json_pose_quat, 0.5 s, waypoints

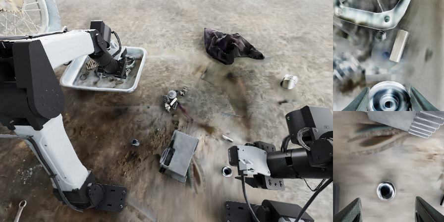R 123 -172 110, 0 50 -87, 100 3 2, 54. L 467 282 46, 28 -2 -96, -12 -99 -2, 39. Camera 52 -2 562, 44 10 -89, 11 -99 -5
{"right": {"position": [0.123, -0.172, 0.110], "rotation": [0.181, -0.669, -0.696, -0.185], "gripper": 0.054}, "left": {"position": [0.467, 0.282, 0.046], "rotation": [0.001, -0.988, 0.059, -0.143], "gripper": 0.039}}

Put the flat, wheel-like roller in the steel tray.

{"left": {"position": [0.460, 0.284, 0.023], "rotation": [-0.003, -0.991, 0.059, -0.120], "gripper": 0.029}}
